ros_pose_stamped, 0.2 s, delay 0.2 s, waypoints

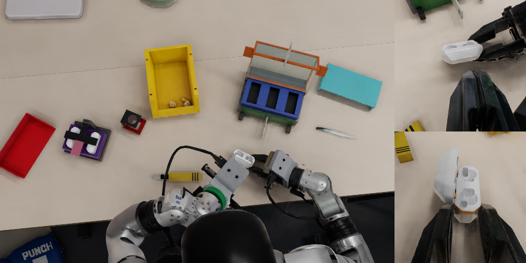R 237 -129 20, 55 74 -39, 81 -59 0, 22. L 206 -80 77, 46 -60 -65, -79 -62 2, 0. Camera 92 33 930, 26 -5 -96, -18 -98 0
right_pose: {position: {x: 0.2366, y: -0.1287, z: 0.0203}, orientation: {x: -0.743, y: -0.378, z: -0.493, w: 0.248}}
right_gripper: {position: 0.0222}
left_pose: {position: {x: 0.2057, y: -0.0799, z: 0.0771}, orientation: {x: 0.818, y: -0.393, z: 0.374, w: 0.189}}
left_gripper: {position: 0.0000}

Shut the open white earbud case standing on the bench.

right_pose: {position: {x: 0.2368, y: -0.1289, z: 0.0204}, orientation: {x: -0.743, y: -0.374, z: -0.497, w: 0.246}}
right_gripper: {position: 0.0000}
left_pose: {position: {x: 0.2251, y: -0.0936, z: 0.0533}, orientation: {x: 0.820, y: -0.391, z: 0.377, w: 0.181}}
